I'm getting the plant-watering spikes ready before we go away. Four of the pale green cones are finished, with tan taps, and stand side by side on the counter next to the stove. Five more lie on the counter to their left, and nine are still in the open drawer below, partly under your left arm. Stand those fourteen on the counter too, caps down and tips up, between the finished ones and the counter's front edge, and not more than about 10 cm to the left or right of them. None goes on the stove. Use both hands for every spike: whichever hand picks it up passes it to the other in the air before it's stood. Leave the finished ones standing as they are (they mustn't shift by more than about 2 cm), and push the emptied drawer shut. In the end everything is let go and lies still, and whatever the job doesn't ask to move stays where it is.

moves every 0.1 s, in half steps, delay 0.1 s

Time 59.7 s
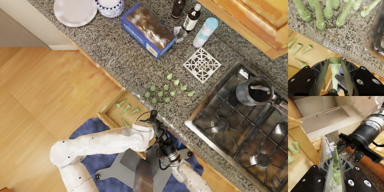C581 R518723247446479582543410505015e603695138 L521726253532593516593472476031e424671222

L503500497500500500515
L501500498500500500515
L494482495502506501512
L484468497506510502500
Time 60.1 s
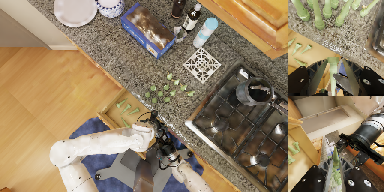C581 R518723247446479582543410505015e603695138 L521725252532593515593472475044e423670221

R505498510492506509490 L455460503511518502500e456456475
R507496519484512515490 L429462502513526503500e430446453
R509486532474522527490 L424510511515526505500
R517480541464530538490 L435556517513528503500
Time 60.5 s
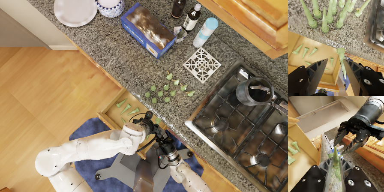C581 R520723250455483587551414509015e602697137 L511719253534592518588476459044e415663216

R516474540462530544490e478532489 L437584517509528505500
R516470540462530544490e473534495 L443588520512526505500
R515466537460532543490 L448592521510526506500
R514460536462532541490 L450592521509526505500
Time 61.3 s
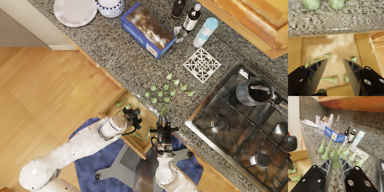C581 R527713268500527596595469509015e582710145 L493752264539590521562491422044e405659205

R501534535462532538490 L464592530510522504500
R504542530466530536490 L468588528509522505500
R508540518473522525490 L480564520507516504500
R504524511484514515490e484482528 L488540514505508504500
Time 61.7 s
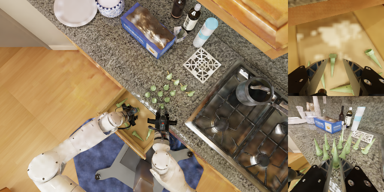C581 R527718274509552585600496492015e559714154 L488769269541589520547499412044e407664207

R506514505492506506490e511484520 L493518508
R507500504 L496506505
R504502501 L496502502
hold
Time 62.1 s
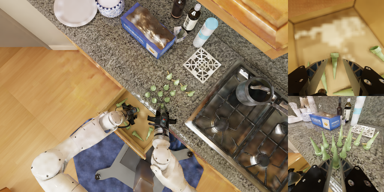C581 R527721275510557581599500488015e557712157 L487773270540589521545500411044e408666209

hold
L497502503
hold
hold
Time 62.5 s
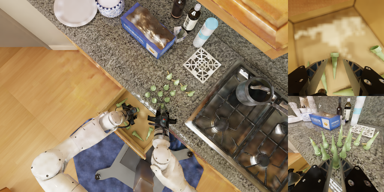C581 R527721275510557581599500488015e557712157 L487773270540589521545500411044e409666209

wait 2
R501512498 L508520507
R503524497499500502490 L515540513
R501526496 L515550513
R500522497e529488506 L511548515
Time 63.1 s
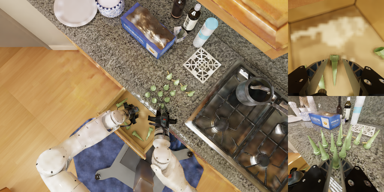C581 R528723275510557581599500488015e559712156 L490778272540589521545500411044e411669211

R498514499e534484513 L505532510
R504506501 L500520506
R497502500498500499525 L499510504500500500460
R500504500497500500525 L500506500500500500460
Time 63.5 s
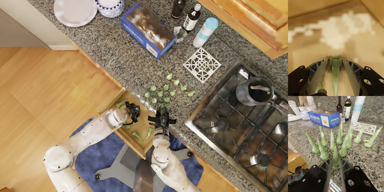C581 R528726275510558581599500488018e563711157 L491784274540589521545501411038e414674213

R497500500499500502518e515490507 L498502499500500500470
Re515490507 L498502496500500500471
R503492505508494491500 L495486493498498499471
R501488511513486482500 L492472488496496499490
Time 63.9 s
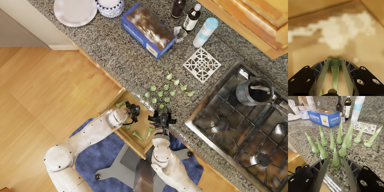C581 R528726275510557581599499489038e566709158 L491783274540589521545500411031e414673213

R501486496522474469500 L502444483491488498490
R496484480531466461500e599470475 L515424476485482495490
R490498460532464457500e601468463 L532418472484482494490
R485500450532462457500 L538422472484480497490
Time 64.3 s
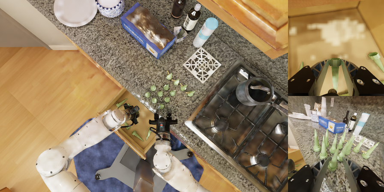C581 R528723274505539592597475505038e581705154 L492773269540590517555491417031e411668211

R485508444530462457500 L542422470484480497490
R488506444532462457500 L543424471484480494490
R488506444532462457500 L546426474484480494490
R492508442530464457500 L546428474485480495490
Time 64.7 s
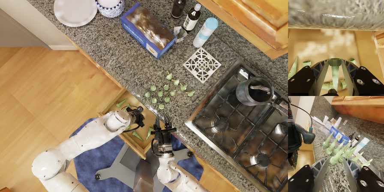C581 R526723263487516598579442520038e597697145 L499758262540591510568479429031e410666211

R490506444530464457500 L551428475485482495490
R492508445531464458500e539464470 L549430474484482497490
R496508446531464458500e533466471 L548428478485480495490
R501510448530466457500 L548428478485480495490
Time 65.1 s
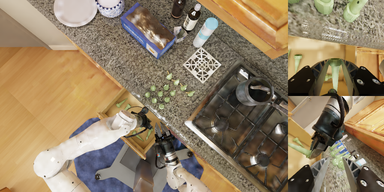C581 R523724251463500593549415520038e606689140 L509744256541591504577468445031e413666213

R499504449528468458500 L544430480485480495490
R499504449527470463500 L541432480487482497490
R501504459518480476500 L527452487491488498490
R503504469508490488500 L517468493497492497490
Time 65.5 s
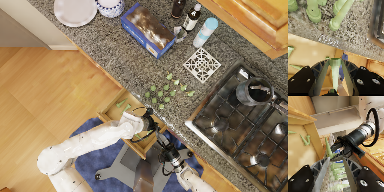C581 R521724240442495581519402508038e611682137 L517731251543590500583461460031e416665217

R502500483503496497500 L507484498
R502498494 L504492498
hold
hold
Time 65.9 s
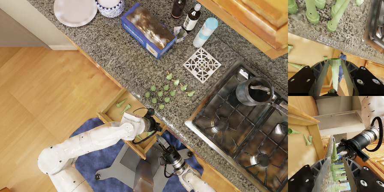C581 R521725237439495579514401506038e612680136 L519728250543590500584460463031e417665217

hold
hold
R504498501
hold
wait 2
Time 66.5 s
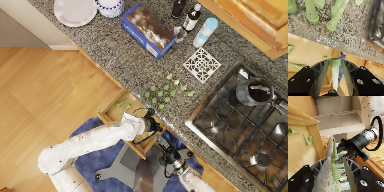C581 R521725237439495579515401506038e612680136 L519728250543590500584460463031e417665217

hold
R486504517
R472508532500498500500
R467506538
R474506539
R481504525499500502491
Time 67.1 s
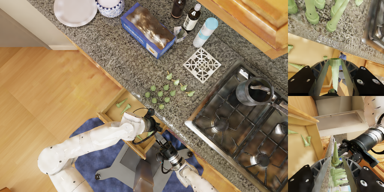C581 R516725242438495578515401506038e609682141 L519728250543590500584460463031e417665217

R490502515500500500491
R495504509498500499466
R496502505500500500470
R499502502500500500485
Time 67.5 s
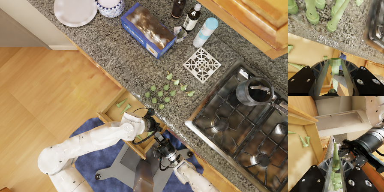C581 R514725245438495578516401506016e607683144 L519728250543590500584460463031e417665217

R499502502500500500485
R499502502498500499485
hold
L501500498498502499515
L501498498498502499515
L494484500500500500511
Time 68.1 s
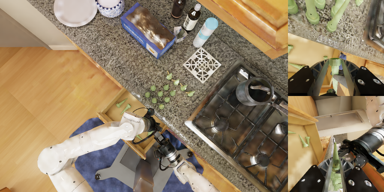C581 R514726245438496578515401507016e607683144 L519728250544590500583459463038e416665217

L483472504
R511496509496506510490 L458462511
R521492521491512519490 L436460519
R536486534482524532490 L428498531508504507500
